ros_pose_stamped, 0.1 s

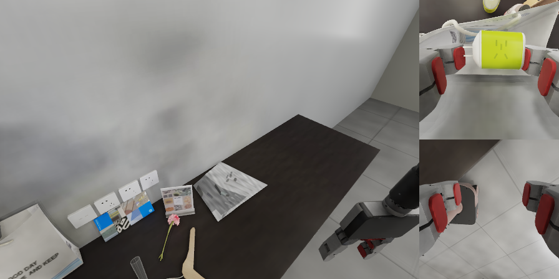R 344 -420 268, 3 0 -100, 2 -100 0, 106. L 329 677 344, 4 3 -100, -65 76 0, 81. Base. Camera 73 0 936, 79 0 -62, 0 -100 0
right_pose: {position: {x: 0.3443, y: -0.4199, z: 0.2681}, orientation: {x: -1.000, y: -0.010, z: -0.015, w: 0.001}}
right_gripper: {position: 0.1060}
left_pose: {position: {x: 0.3292, y: 0.6767, z: 0.3441}, orientation: {x: -0.346, y: 0.938, z: 0.009, w: 0.024}}
left_gripper: {position: 0.0807}
base: {forward: 0.0000, left: 0.0000, turn_left: 0.000}

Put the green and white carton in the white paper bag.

right_pose: {position: {x: 0.3443, y: -0.4199, z: 0.2681}, orientation: {x: -1.000, y: -0.009, z: -0.014, w: 0.002}}
left_pose: {position: {x: 0.3294, y: 0.6759, z: 0.3376}, orientation: {x: -0.346, y: 0.938, z: 0.009, w: 0.024}}
left_gripper: {position: 0.0796}
